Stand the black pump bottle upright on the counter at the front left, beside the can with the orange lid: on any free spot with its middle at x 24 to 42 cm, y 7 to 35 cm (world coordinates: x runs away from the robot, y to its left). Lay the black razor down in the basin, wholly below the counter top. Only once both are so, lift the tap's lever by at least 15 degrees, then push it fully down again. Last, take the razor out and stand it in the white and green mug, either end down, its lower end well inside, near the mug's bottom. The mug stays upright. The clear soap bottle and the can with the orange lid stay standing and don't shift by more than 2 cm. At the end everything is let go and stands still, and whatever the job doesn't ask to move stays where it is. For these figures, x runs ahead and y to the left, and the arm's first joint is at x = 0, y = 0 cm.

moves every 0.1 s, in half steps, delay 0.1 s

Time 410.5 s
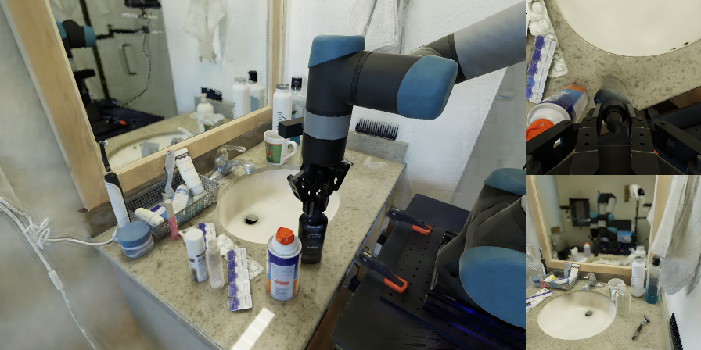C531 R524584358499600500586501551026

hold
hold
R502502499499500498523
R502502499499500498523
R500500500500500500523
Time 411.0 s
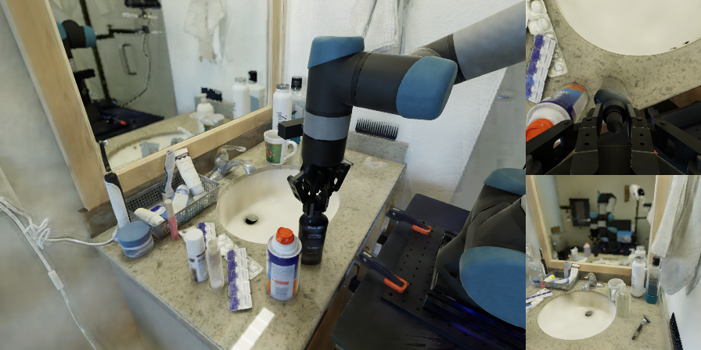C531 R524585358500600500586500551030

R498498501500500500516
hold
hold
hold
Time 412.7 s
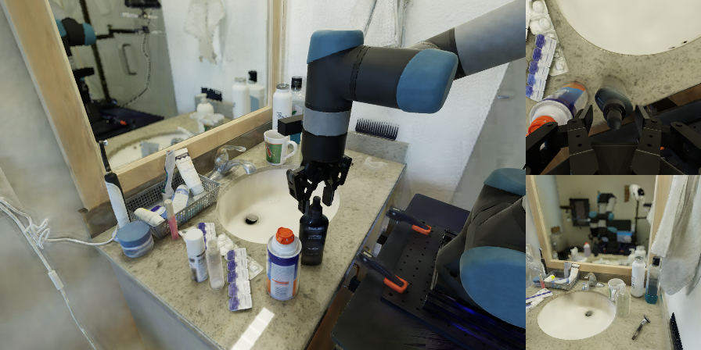C531 R524581358500600499586500551049

R507428517503500501500
R513446531
R527480560503500503500
R534498581503500503500
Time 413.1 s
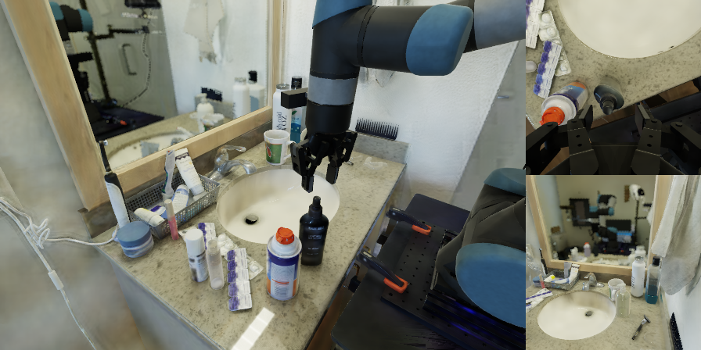C531 R525570362500600501586500551049

R547516608506500504500
R552518619506500504500
R557524626506500504500
R556524624506500504500
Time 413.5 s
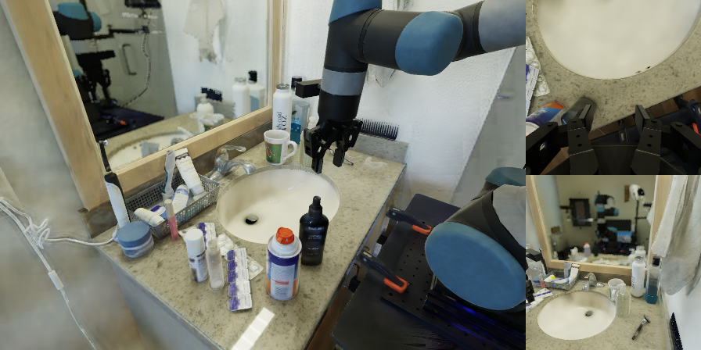C531 R534572382497600504586500551049

R556526624505500502500
R556526624505500502500
R554526625503500503500
R554524625506498504500
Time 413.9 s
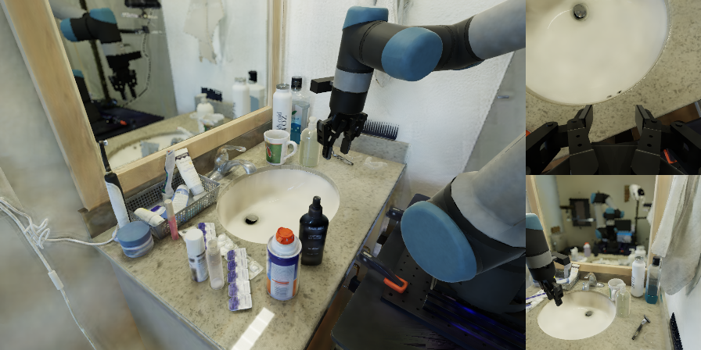C531 R544576405496600508586499551049

R552522626506498504500
R552522626506498504500
R553522627504500505500
R555522627507500506500
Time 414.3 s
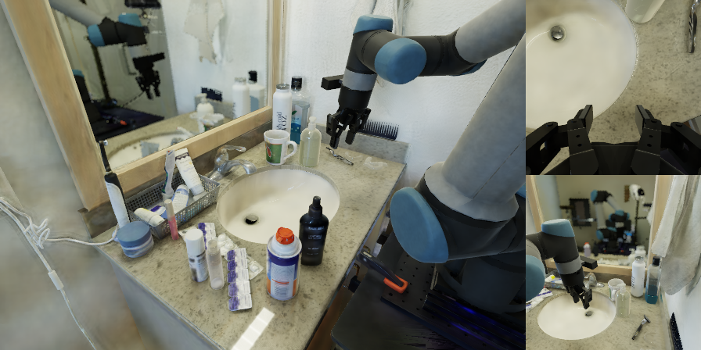C531 R554579428493599512586500551049

R553522627507500506500
R553522627506500504500
R554524629506500504500
R555524627506500504500
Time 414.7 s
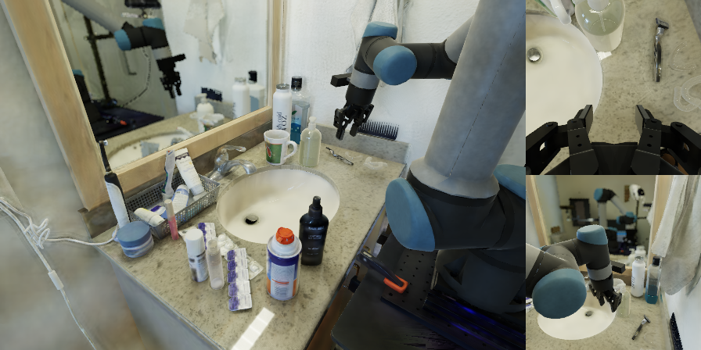C531 R564583452491598516586500551049

R547538619506498504500
R541550609506498504500
R526572583506500504500
R516582560506500504500
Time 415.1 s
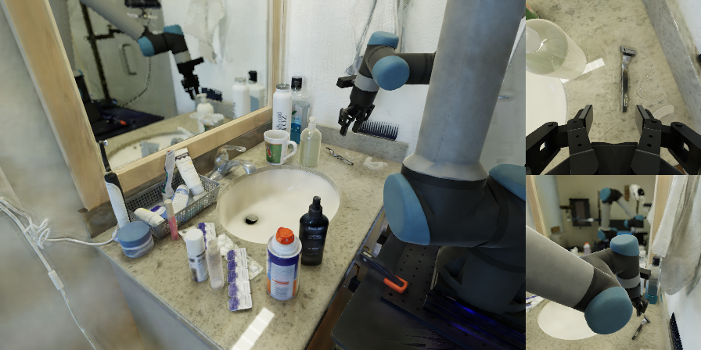C531 R572590473488597520585500552049

R505572533
R501552517
R500524504
R498512501
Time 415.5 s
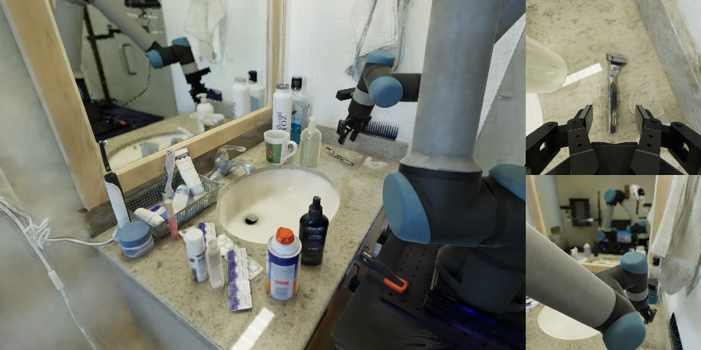C531 R573601479487597522585499552049

R499504498
R497504499
R499504498
R499504498
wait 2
R497516503501500502483
R494528507501500502483
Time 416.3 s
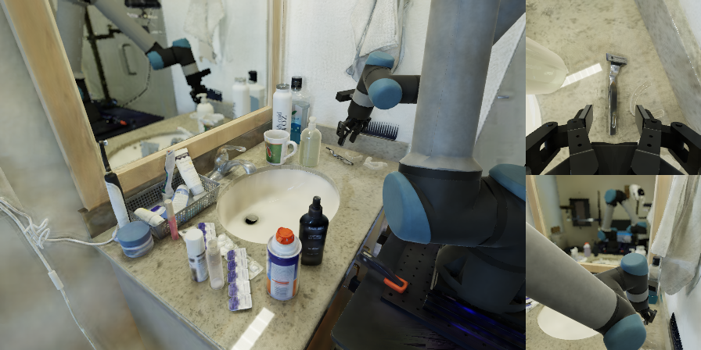C531 R573602479487597522585500552049

R490554513500500500484
R489570515
R489564515
R492546512
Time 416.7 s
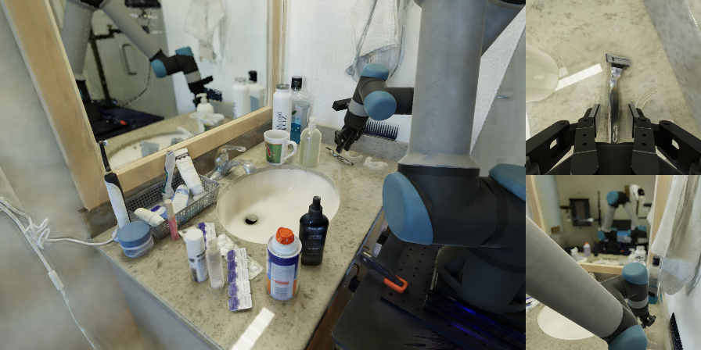C531 R572612481487597522585500552032

R495526509
R497522508
R498510505
R500504504
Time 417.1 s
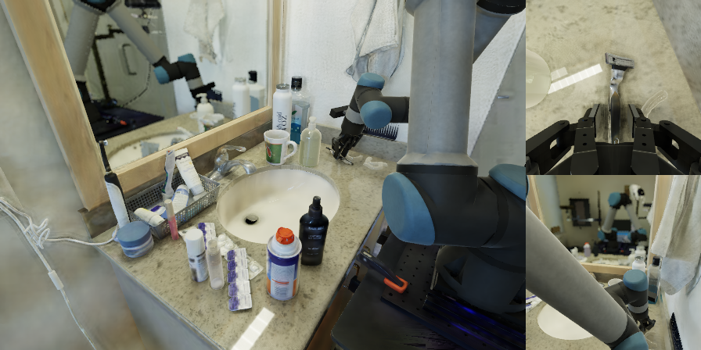C531 R571617482487597522585500552032

R502498504
R502498504
hold
hold
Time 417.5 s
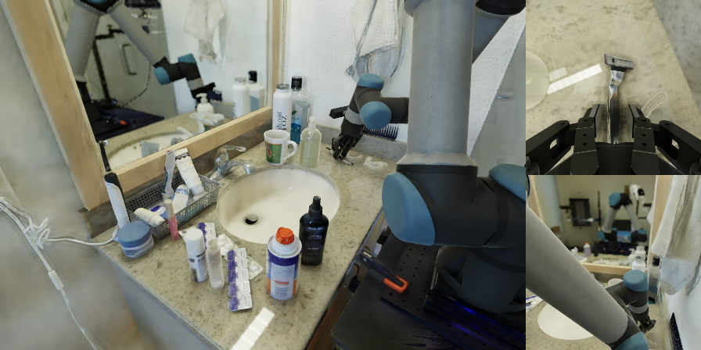C531 R571618483487597522585500552032

hold
R500500500500502500467
R500500500500502500467
R500500500500502500468
R500500500500500500484
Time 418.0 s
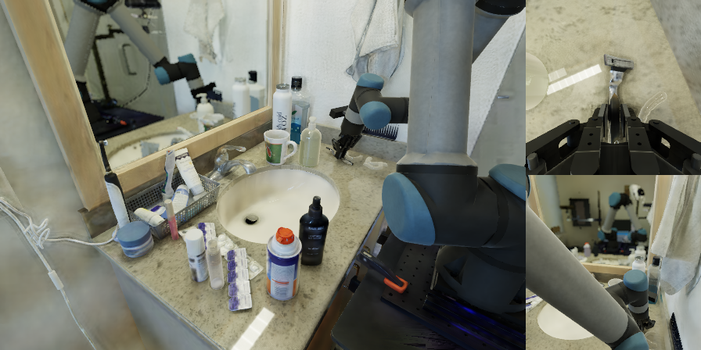C531 R571618483487597522586500551015

R499500498500500500486
R499500498500500500486
R500500500500500500486
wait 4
R501490497
R502480495
R504456490
R507440486
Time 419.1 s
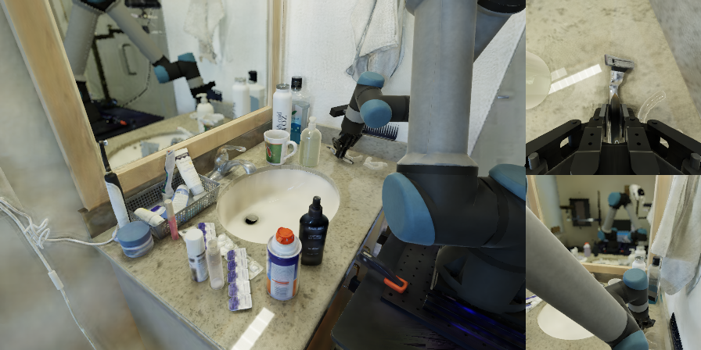C531 R571615482487597522586500551014

R508444488
R507460491
R505480496
R501488497
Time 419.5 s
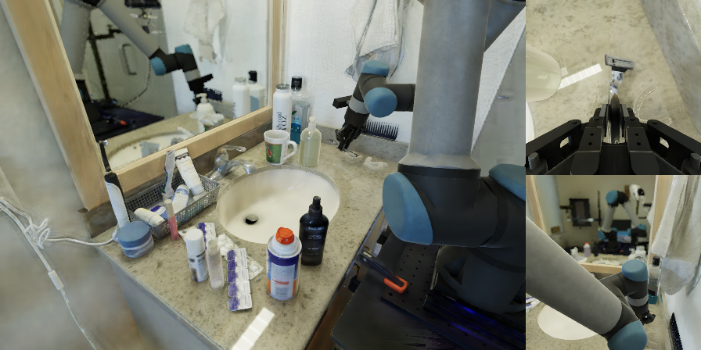C531 R572607481487597522586500551014

R500496500
R500496500
R500496500
R500496500
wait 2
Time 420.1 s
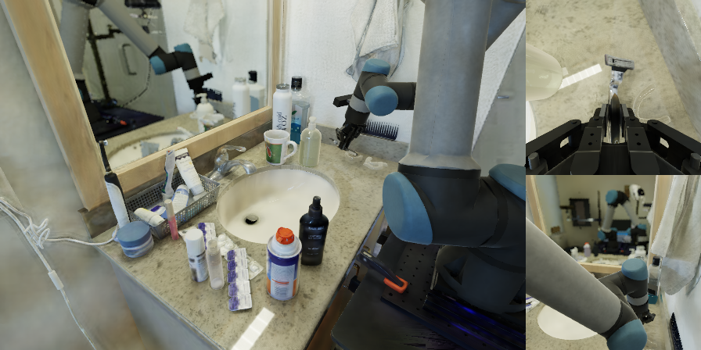C531 R572607481487597522586500551014

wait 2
R497498488
R495496476500496500490
R488494444498492501490
R481490423497486499490
R463492396497484497490
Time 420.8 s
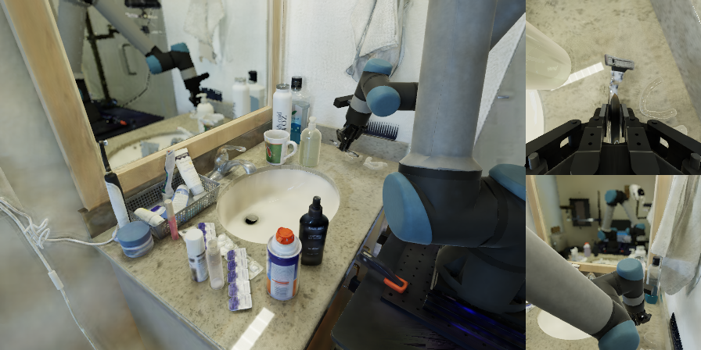C531 R571606474486597521584500554014

R451494386498480496490
R431502386497480497490
R421508394497478497490
R409516406496478495490
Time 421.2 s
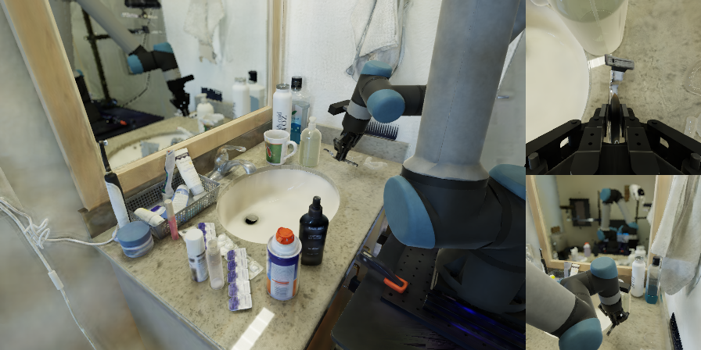C531 R561605454486597517577500564014

R402522411498480494490
R398524417498480494490
R398526415497480497490
R399538418497478497490
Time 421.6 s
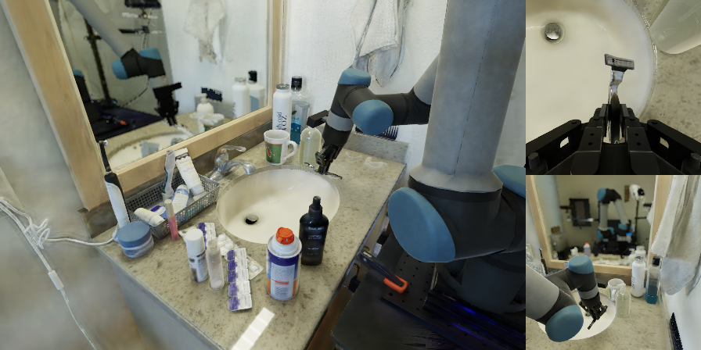C531 R543609437486598513568499573014

R401550422496478495490
R409574436496484495490
R417590446497488497490
R432612466
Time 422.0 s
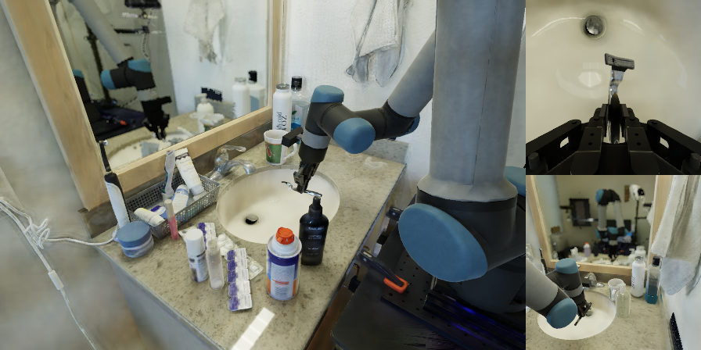C531 R526619424487599509558500581014

R441620477
R458616492
R466604497
R479578502
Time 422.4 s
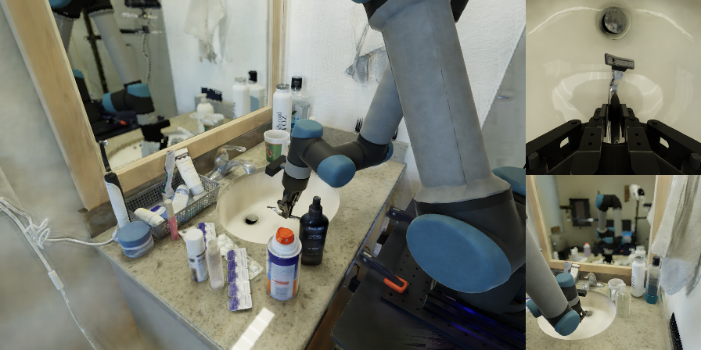C531 R516639420487599509557500582014

R483560501
R490538502
R492532501
R494524502
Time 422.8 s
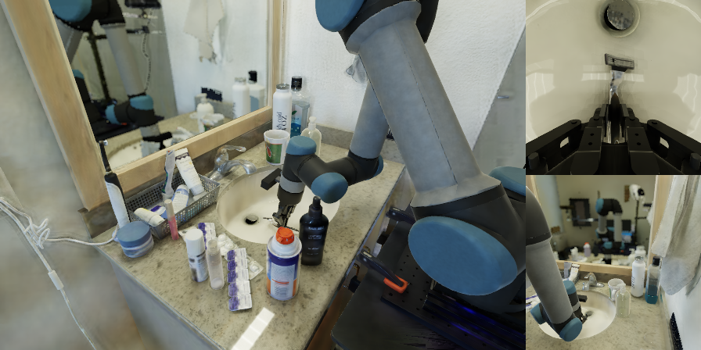C531 R513649420487599509557500582014

R494520500
R496512502
R498508501
R499504503
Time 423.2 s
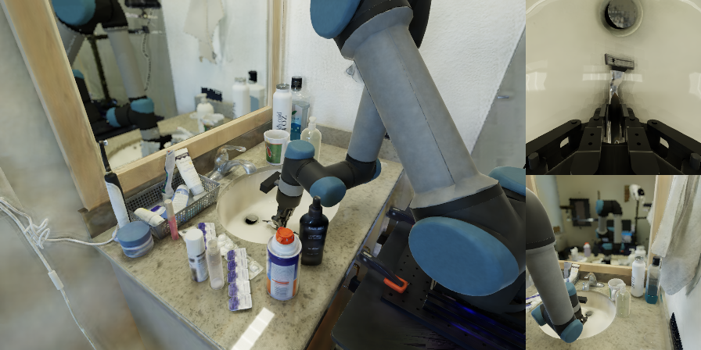C531 R512651420487599509557500582014

R499504503
R498504501
R498504501
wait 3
R500500500500500500521
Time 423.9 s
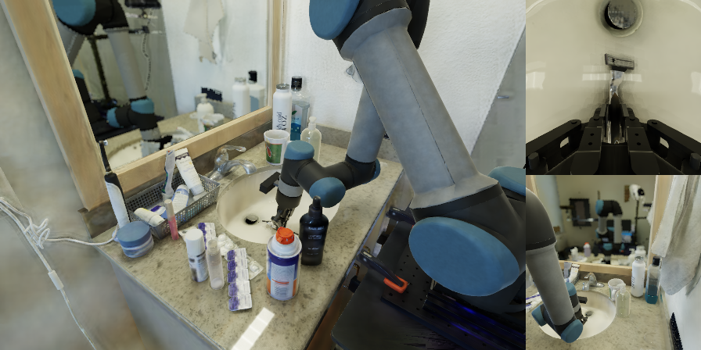C531 R512652420487599509557500582014

R500500500500500500521
R500500500500500500521
R500500500500500500514
hold
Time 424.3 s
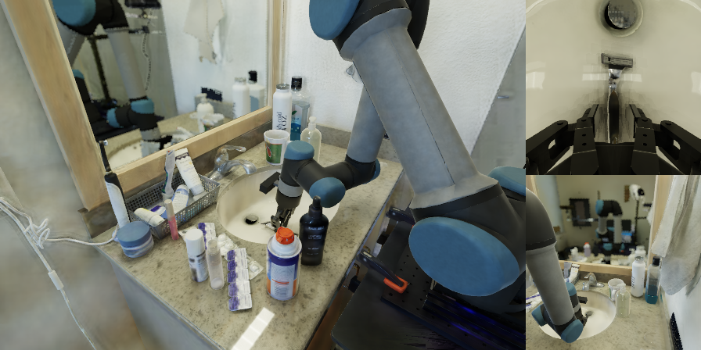C531 R512652420487599509557500582035

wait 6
R502490499
R504478498
R507452495
R508434494
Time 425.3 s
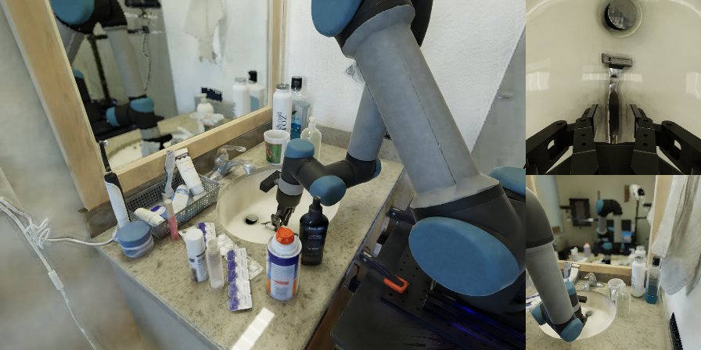C531 R513649420487599509557500582036

R508438494
R507454497
R506478498
R504488498
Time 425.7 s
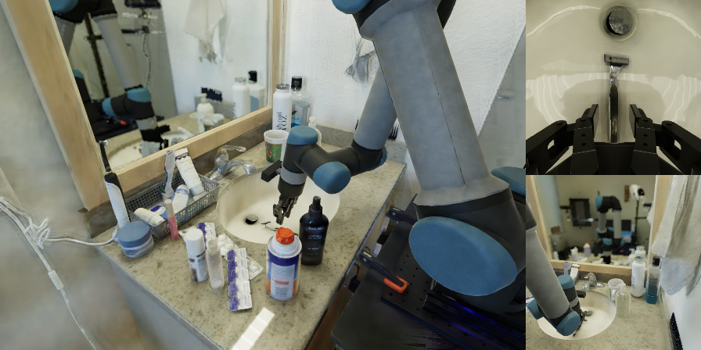C531 R514640419487599509557500582036

hold
hold
hold
hold
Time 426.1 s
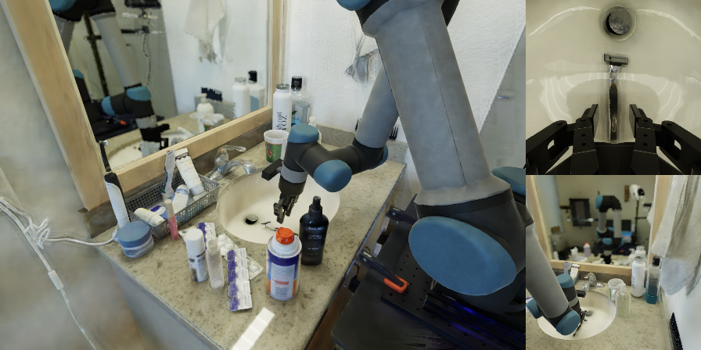C531 R514639419487599509557500582036

hold
R498488501501500502464
R499476503504500505464
R498442505509500511465
R498418505511500517480
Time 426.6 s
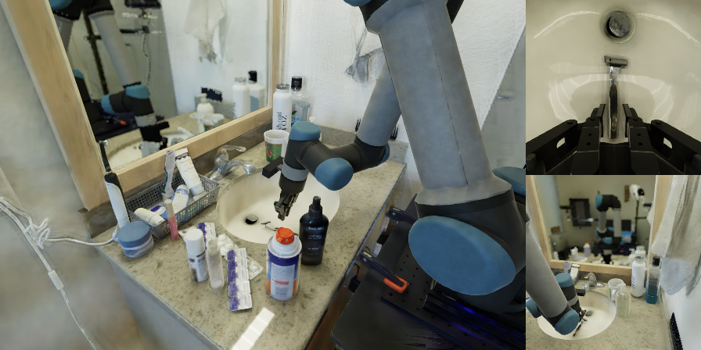C531 R514636419485598510557500582012

R494386511516500524500
R493374514518500527500
R474368526521500530500
R458374535524500531500
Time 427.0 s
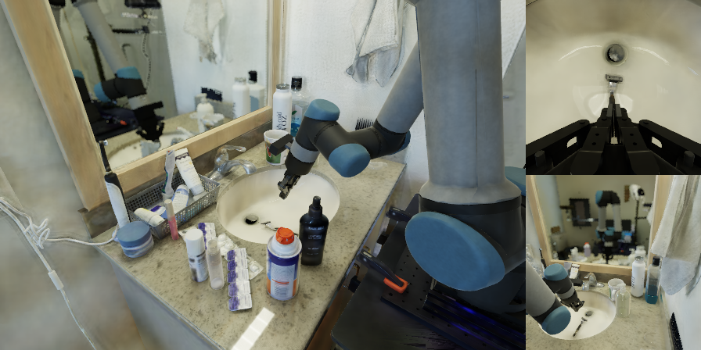C531 R513616421471594520557500582001

R432392550525500535499
R419406562527500539499
R415430561523500536499
R422444556520500528499
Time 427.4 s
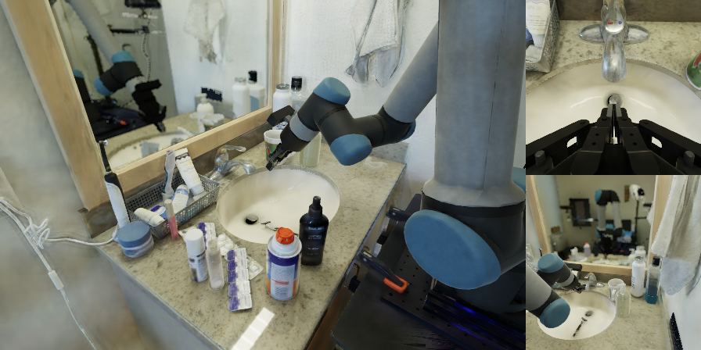C531 R501597430451581534557500582001

R443466539514500518499
R459478528509500511499
R481494512502500506499
R490498506
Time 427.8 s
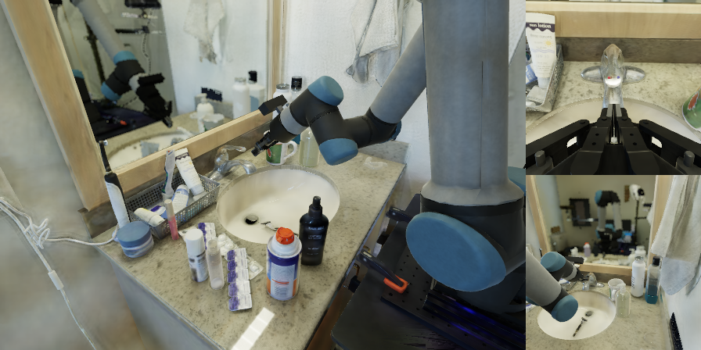C531 R491590436443571540557500582001

hold
hold
hold
hold
hold
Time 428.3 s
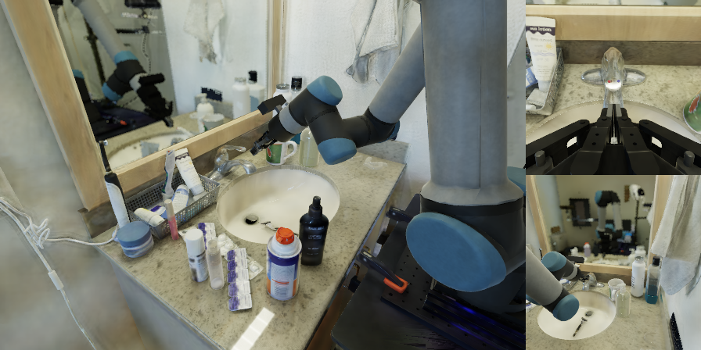C531 R491590437442571540557500582001

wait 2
R492510506
R483520511
R473528520
R468530522
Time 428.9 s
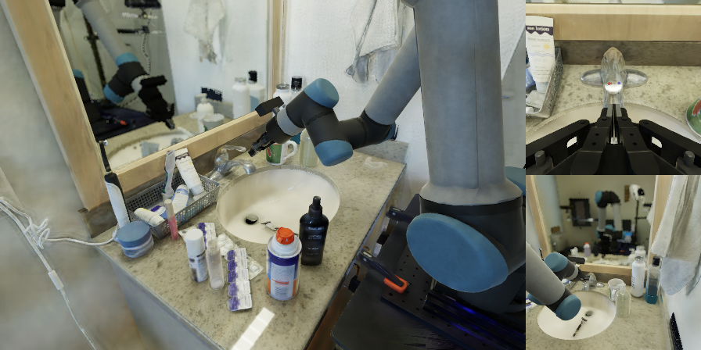C531 R489592438442571540557500582001

R465504525
R465478525
R467458525
R467456525
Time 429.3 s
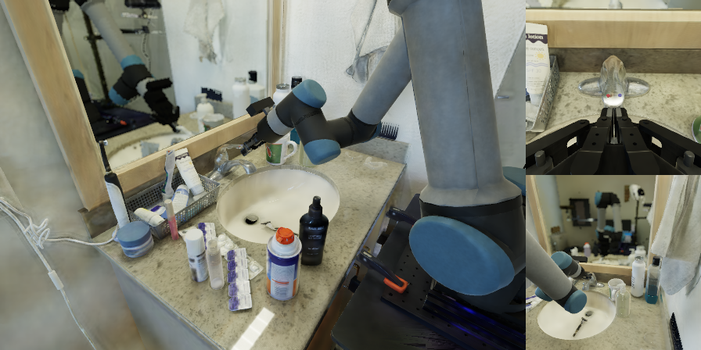C531 R482593443442571540557501582001

R483458511
R502460499
R519464488
R522466486
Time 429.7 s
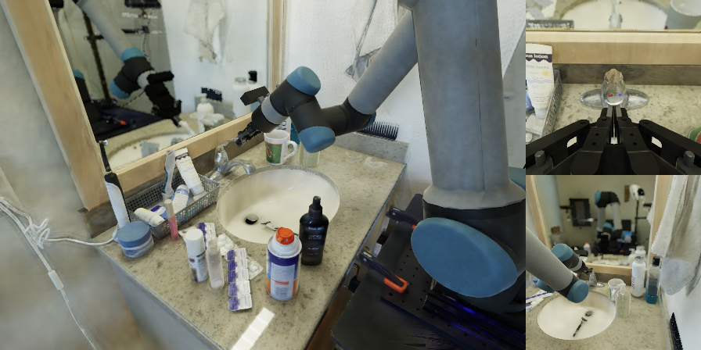C531 R480586444442571540557500582001

R518478490
R509488496
R504498498
R504498498
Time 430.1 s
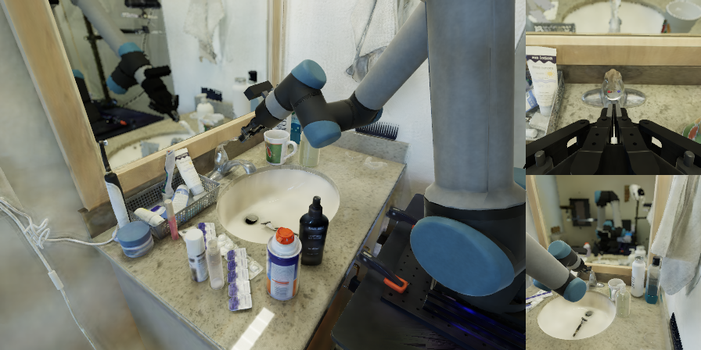C531 R482583443442571540557500582001

R504498498
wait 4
R493490505
R487482510
R470464521
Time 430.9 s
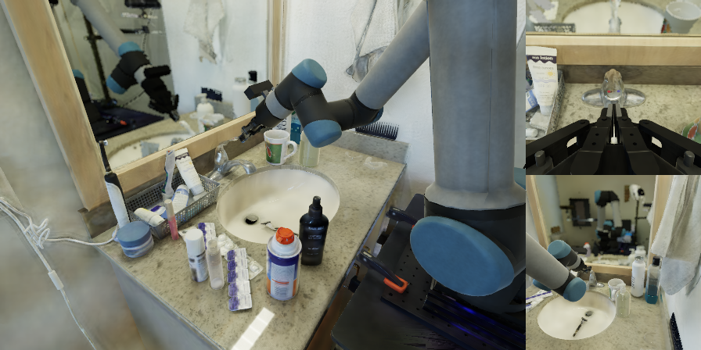C531 R482582443442571540557500582001

R459452528
R455468532
R457494531
R472524520
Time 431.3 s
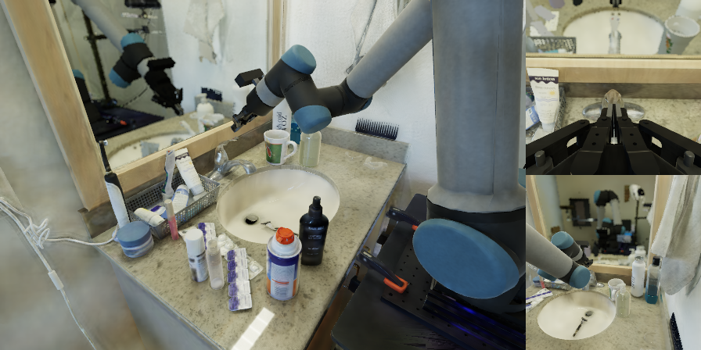C531 R475576448442571540557500582001

R483536511
R510542492
R523544482
R533540475
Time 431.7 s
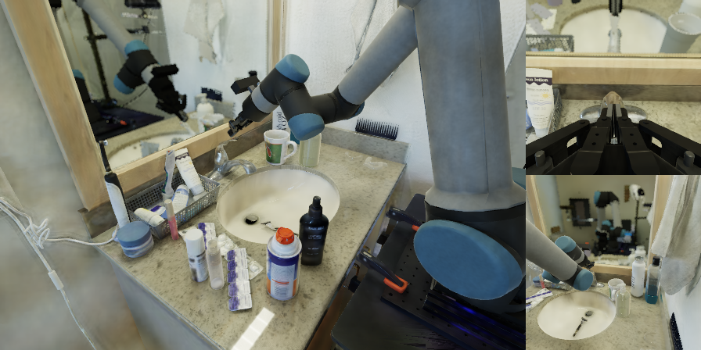C531 R474581449442571540557500582001

R530538479
R524530484
R517524489
R508514494
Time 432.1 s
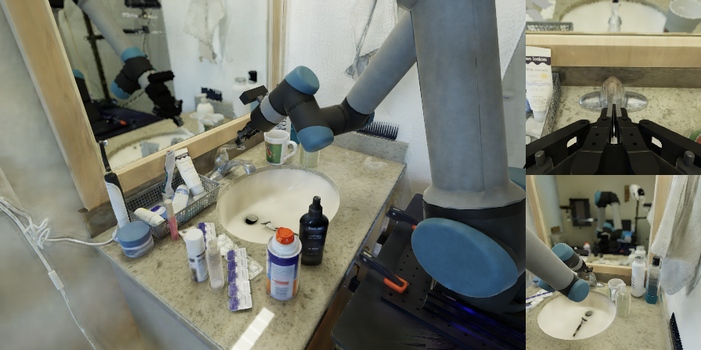C531 R479586445442571540557500582001

R503512497
R500508500
R500508500
R500506500
R499506498
R499506498
R500506500
R500506500
R499506498
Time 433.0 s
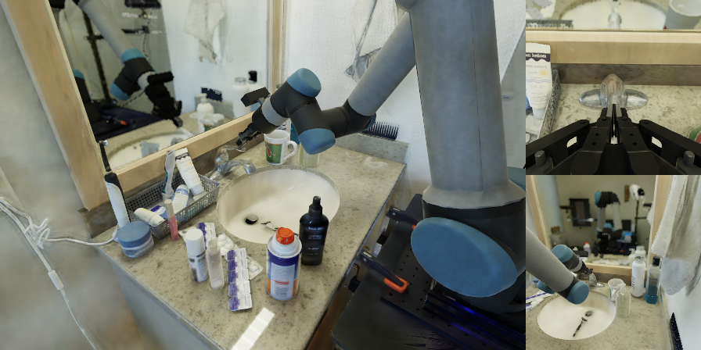C531 R480587445442571540557500582001

R499506498
R500506500
R500506500
R505494496500500500540
R510484492500500500540
R526480479498500496540
R540482471496500495535
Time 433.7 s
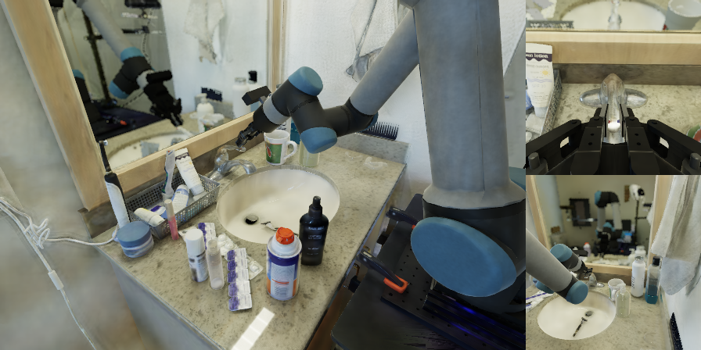C531 R481586444442571540557500582020

R564502452494500492522
R581518440494500490510
R598536427490500487500
R602538423489500485500
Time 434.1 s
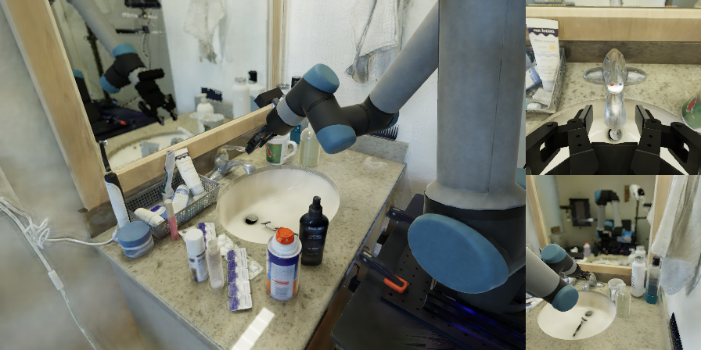C531 R493588434446576537557500582049

R600554424489500483500
R596566428490500482500
R584590441489500483500
R574600448489500483500
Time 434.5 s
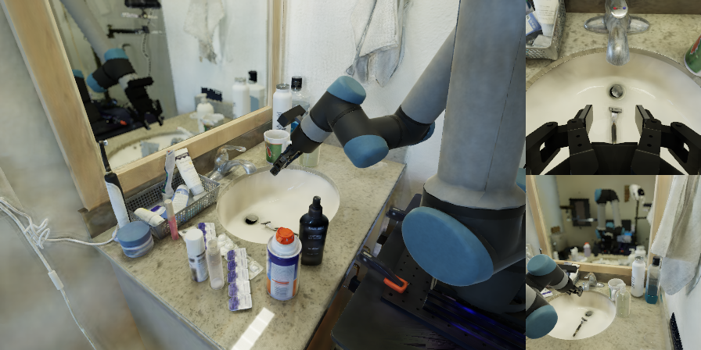C531 R511599420455584531557500582049

R559616460489500483500
R553622465489500483500
R543618473491500484500
R538606476492500486500
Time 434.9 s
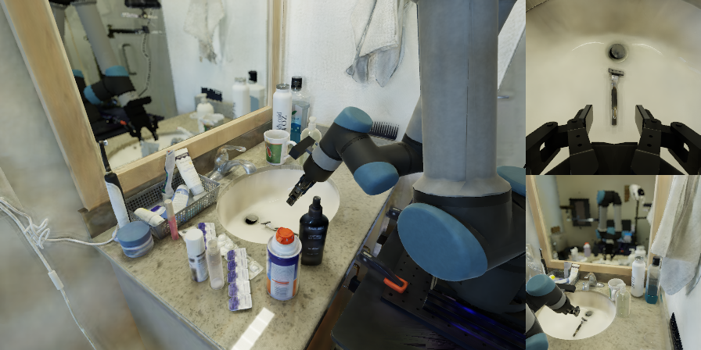C531 R522620413464590525557500582049

R525574483494500492500
R517550489496500495500
R507520495
R504510498
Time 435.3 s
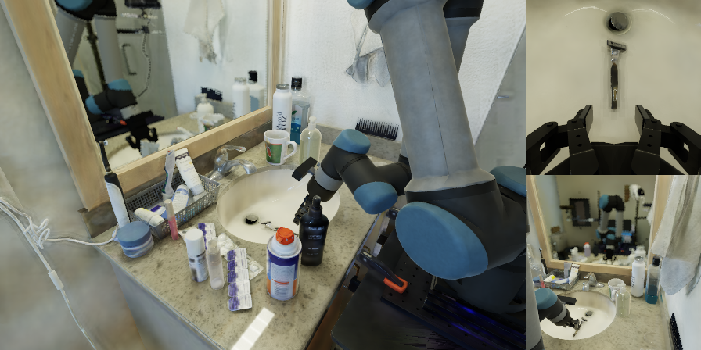C531 R526633410469592521557500582049

hold
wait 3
R496510502
R495518504
R487542510
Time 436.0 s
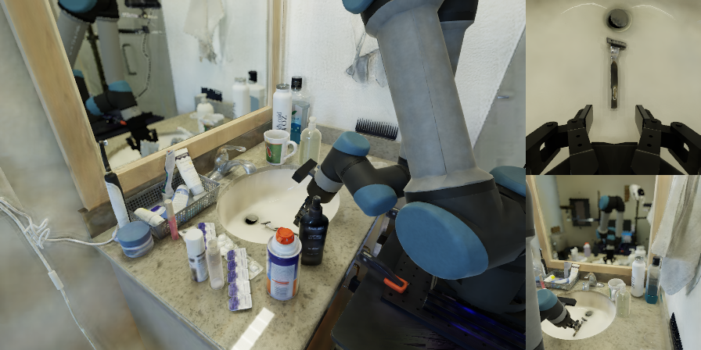C531 R526634410469593521557500582049

R480560515
R476566516
R480558515
R486540512
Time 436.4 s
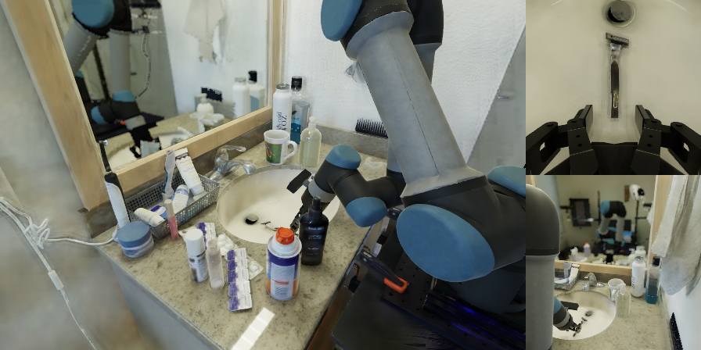C531 R523644412469593521557500582049

R489532509
R492520508
R493516505
R495508504
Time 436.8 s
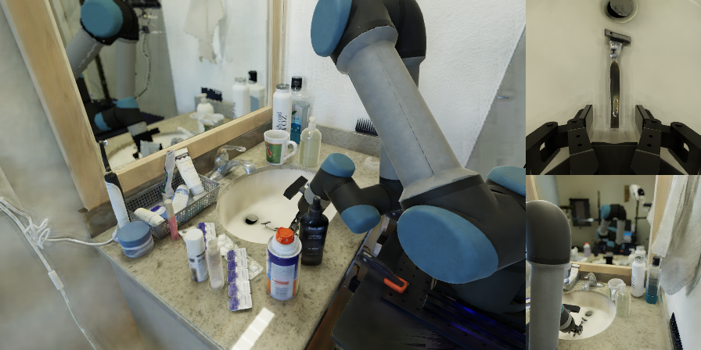C531 R522650413469593521557500582049

R497504503
R497500503
R497500503
R497500503
R500500504
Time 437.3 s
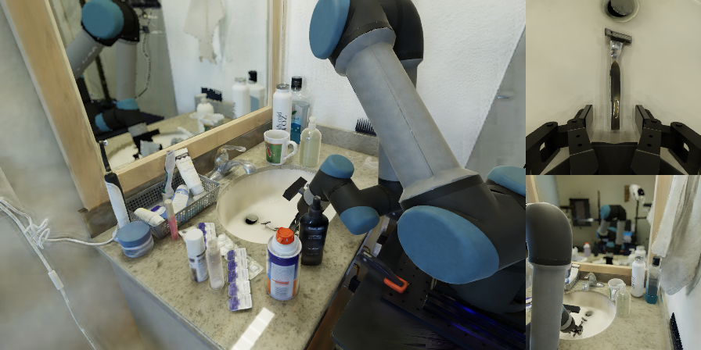C531 R521650413469593521557500582049

hold
hold
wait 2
R500500500500500500460
R500500500500500500460
